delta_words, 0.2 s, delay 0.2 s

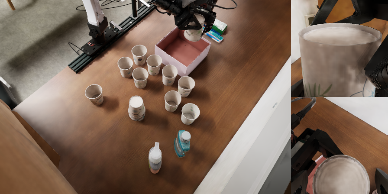R 189 569 613, 80 59 3, 4 0 -100, 71. L 191 621 616, -45 1 -89, -89 -2 45, 67. Camera 871, 0 89 46, 100 0 0

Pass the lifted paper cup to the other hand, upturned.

R left 31 up 21 away 1 tipaway 0 open 21 L close 6
